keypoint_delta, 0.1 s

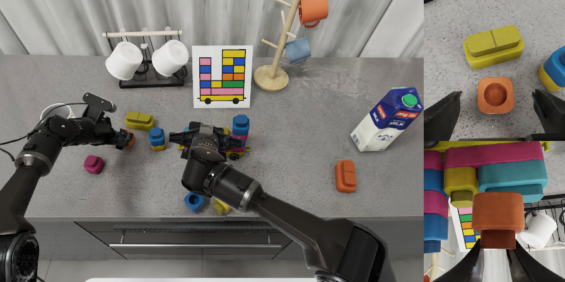R -7 534 379, 2 60 80, -100 -6 7, 24. L -255 617 431, 26 77 58, 91 0 -41, 65. Camera 697, 1 84 55, 100 -1 0

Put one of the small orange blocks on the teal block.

R502499505478491507527495504 L500500500496500502504500498
